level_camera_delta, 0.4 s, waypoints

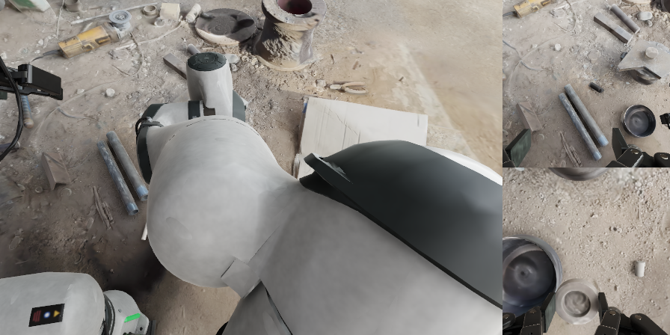R -63 673 397, 1 100 0, 99 -1 12, 51. L -362 360 340, -2 87 49, 100 1 2, 89. Camera 759, 3 87 49, 100 -4 0

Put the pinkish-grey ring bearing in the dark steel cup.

R421502520499500500459
